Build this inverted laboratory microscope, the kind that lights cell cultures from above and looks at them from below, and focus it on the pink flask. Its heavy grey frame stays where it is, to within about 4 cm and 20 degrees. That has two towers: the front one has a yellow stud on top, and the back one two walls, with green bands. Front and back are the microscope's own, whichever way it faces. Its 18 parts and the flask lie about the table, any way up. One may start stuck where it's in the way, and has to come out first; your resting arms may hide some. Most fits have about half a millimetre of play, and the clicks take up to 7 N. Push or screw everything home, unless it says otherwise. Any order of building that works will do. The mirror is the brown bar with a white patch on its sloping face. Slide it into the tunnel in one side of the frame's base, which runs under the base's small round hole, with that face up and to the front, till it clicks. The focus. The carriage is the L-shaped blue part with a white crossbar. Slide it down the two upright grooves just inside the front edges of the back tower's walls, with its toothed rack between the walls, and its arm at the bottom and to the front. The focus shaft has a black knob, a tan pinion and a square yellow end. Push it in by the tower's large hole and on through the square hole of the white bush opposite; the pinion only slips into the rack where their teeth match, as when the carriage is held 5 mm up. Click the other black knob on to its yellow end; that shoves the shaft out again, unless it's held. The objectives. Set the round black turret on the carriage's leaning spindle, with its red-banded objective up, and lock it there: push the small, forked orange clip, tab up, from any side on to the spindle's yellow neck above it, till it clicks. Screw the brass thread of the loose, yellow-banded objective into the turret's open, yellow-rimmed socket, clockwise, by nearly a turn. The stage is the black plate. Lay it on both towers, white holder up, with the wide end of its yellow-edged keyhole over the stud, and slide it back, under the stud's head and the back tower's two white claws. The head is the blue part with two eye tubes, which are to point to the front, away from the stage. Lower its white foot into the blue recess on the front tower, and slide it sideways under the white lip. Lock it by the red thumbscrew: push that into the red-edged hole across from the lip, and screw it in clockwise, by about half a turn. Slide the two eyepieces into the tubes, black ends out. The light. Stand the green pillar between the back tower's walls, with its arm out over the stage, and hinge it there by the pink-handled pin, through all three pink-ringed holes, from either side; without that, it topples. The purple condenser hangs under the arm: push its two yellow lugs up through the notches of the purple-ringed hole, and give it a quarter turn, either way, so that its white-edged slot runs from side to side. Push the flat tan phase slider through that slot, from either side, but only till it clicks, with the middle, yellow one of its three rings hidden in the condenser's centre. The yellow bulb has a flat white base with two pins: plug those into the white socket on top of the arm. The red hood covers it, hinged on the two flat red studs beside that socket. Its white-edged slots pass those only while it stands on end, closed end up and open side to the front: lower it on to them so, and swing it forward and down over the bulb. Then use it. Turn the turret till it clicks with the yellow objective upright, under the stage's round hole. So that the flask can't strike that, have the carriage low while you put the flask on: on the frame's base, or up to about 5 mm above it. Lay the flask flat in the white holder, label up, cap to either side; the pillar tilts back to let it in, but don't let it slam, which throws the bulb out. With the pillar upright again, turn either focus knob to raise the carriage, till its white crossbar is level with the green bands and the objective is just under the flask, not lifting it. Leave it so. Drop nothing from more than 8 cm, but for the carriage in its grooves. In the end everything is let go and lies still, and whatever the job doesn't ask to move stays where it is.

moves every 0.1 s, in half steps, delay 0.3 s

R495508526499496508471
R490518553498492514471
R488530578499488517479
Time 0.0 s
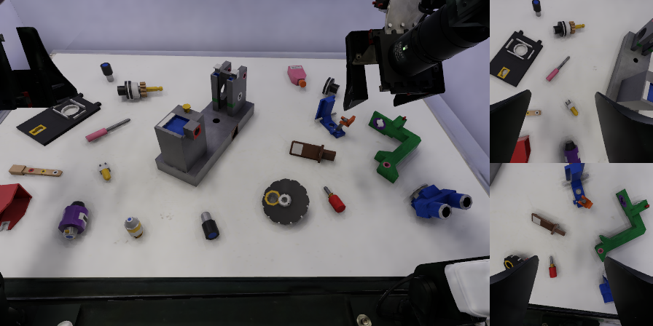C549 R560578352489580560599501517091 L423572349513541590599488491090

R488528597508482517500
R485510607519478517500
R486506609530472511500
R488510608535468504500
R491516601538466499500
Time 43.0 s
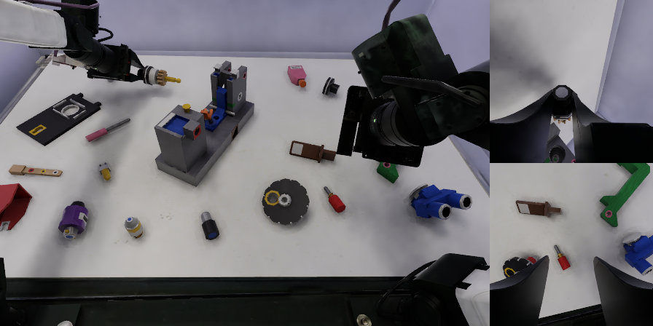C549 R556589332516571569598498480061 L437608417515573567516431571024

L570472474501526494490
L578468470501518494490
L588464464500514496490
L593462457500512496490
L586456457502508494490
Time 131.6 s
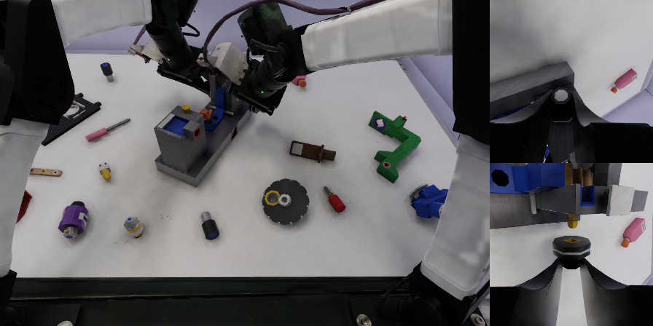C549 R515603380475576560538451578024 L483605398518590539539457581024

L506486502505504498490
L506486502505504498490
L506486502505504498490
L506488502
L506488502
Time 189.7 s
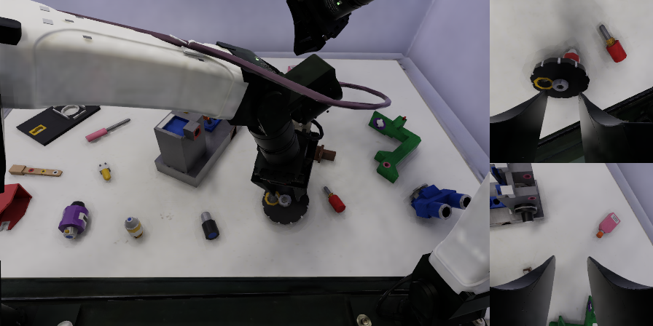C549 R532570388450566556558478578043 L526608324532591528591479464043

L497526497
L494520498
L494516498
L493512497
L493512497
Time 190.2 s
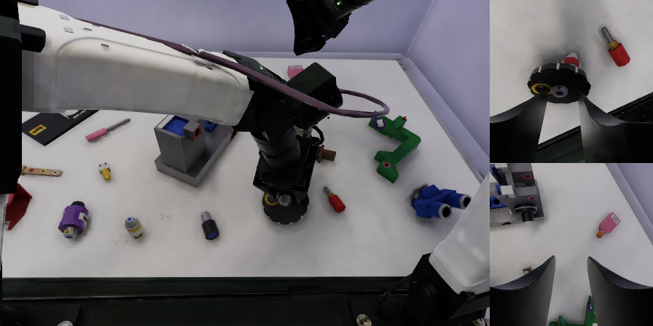C549 R532570388450566556558478578043 L526612324531591527591479464043

L493512497
L493512497
L490514498
L489514500
L489512500
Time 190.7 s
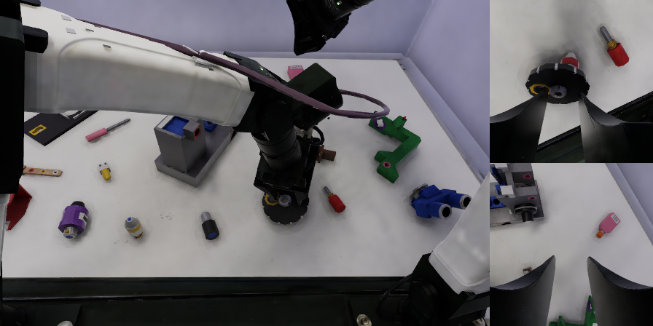C549 R532570388450566556558478578043 L527611323532591526591478464043

L493506501
L498502499
hold
hold
hold
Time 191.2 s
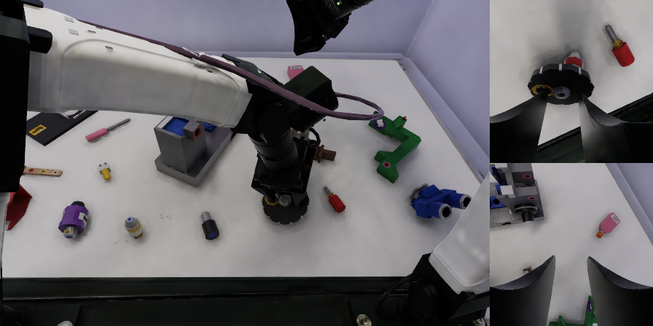C549 R532570388450566556558478578043 L526613323532592525591478465043

L500500500502500501460
L500500500502500501460
L500500500502500501469
L500500500502500501476
L500500500502500501476
L500500500502500501476
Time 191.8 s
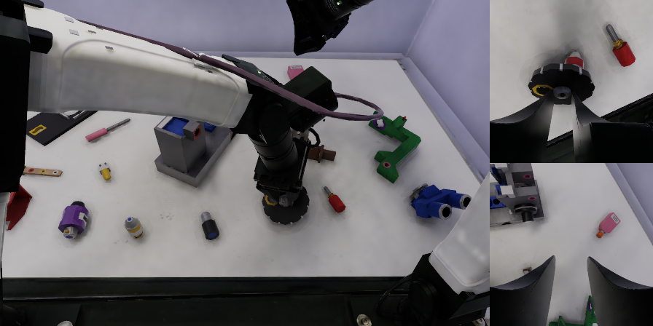C549 R532570388450566556558478578043 L525613323532592524591478465024

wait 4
L499488502
L499478502
L499468502
L497458501
L500452500
L504448500
L504442500502502494490
L506438501506504492490
L503434499508506491490
L500426500511506490490
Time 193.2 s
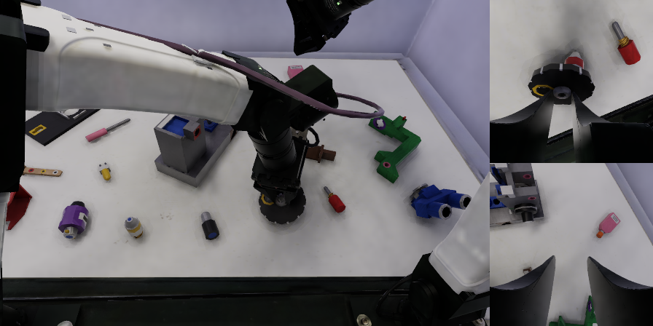C549 R532570388450566556558478578043 L524612323528593524592481465024

L496418498511508490490
L493416497513510490490
L487422494512512492490
L484432491511512494490
L482436490511512494490
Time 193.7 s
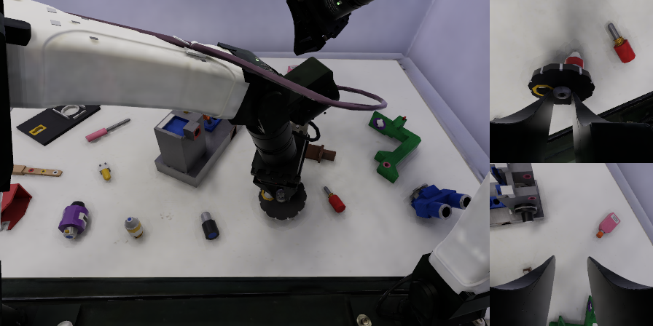C549 R532570388450566556558478578043 L524609324530592527591481464024

L482438490511512494490
L482434490513512495490
L483432493514512493490
L485432494514512493490
L483436493513512495490
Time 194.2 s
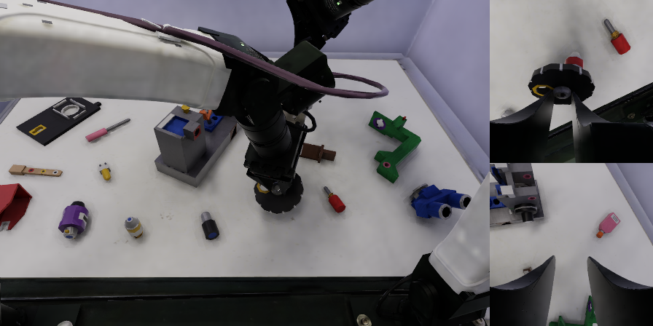C549 R532570388450566556558478578043 L520603323532590530590482460024

L483438493513512495490
L482440492513512495490
L481440489515512496490
L481438489515512496490
L480438491515512496490
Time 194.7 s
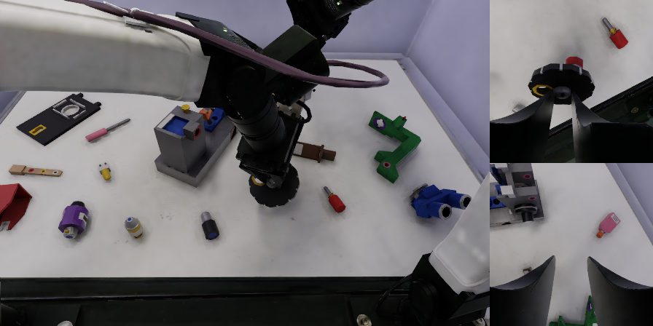C549 R532570388450566556558478578044 L518598324533588533588484456024

L480438491515512496490
R497504486491506501485 L476440494517512496490
R495510472484512502485 L475442493516512498490
R495518452470520504489 L475444492518512499490
R495522437463528506500 L475444492518512499490
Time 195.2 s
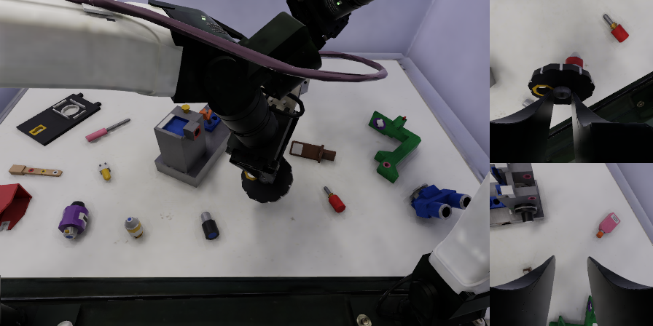C549 R532570388450566556558478578040 L514593323534586538586487451024

R495522426457534508500 L473446493518514499490
R498518423456536507500 L473448493517514501490
R501516422456538507500 L473448497519512502490
R504512421456540507500 L473448497519512502490
R504508421457542508500 L472452494518512503490
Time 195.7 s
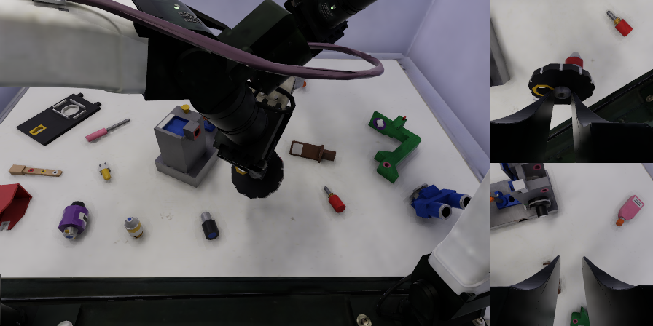C549 R530575380453574548569497572029 L510589322535584542584493446024

R503506423457542508500 L467452495520512504490
R502506425457542508500 L465454496521512507490
R504510425456542507500 L462454497523514508490
R503512427456542507500 L459454500525514513490
R503512427456542507500 L454454502530516517490
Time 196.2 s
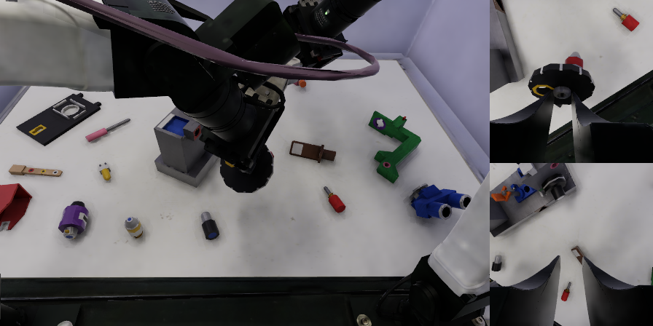C549 R529578370457582538581516556029 L506585322534582547581500442024

R502512429456542507500 L450458505533516525490
R500512428456542507500 L445462507536516533490
R498512429455540509500 L447468512537516540490
R496510429453540508500 L450474515537514544490
R495508430454540511500 L455478518534514547490
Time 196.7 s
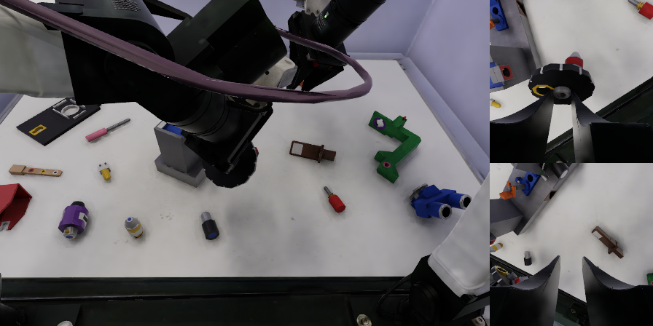C549 R528580360460588528591533526029 L498582322528578556575519436024

R496508433452540510500 L461482520533512549490
R495508435453542508500 L469490521530510552490
R496506437453542508500 L478496521528508551490
R495506441451542507500 L485494520526508550490
R497506442451542507500 L491482520527508544490
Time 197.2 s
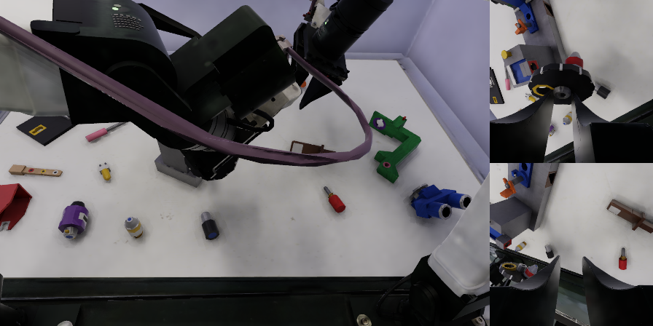C549 R526581353460590516591542496029 L492581324514572568561548436024

R496506444449542506500 L498472521526508540490
R499508447449542506500 L504466521525506537490
R501508448447542506500 L509466519524506534490
R502510451446544503500 L512470518524506534490
R501510452445544502500 L511474516524506536490
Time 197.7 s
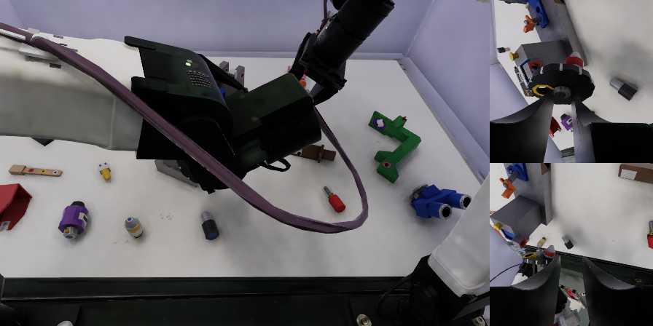C549 R523581347457590506584543466029 L491587326498567574540568439024

R498512454445544502500 L512472514524508536490
R500512454443544501500 L516472513525508537490
R499516456442542499500 L517472512525508539490
R499514458442542499500 L521476511526508540490
R499516458440542498500 L524478510527510542490
